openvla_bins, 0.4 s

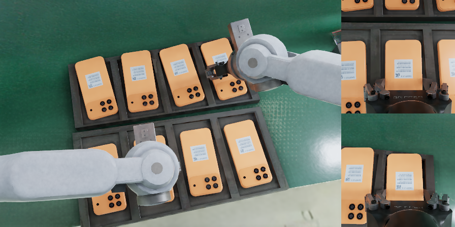R 138 -116 1099, -11 -5 99, 95 -28 9, 77. L -40 137 1014, -2 13 99, 99 -16 4, 77. Camera 1022, 0 -33 -94

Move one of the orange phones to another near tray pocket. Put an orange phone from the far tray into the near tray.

128 127 128 128 128 128 89 128 128 128 128 127 128 90
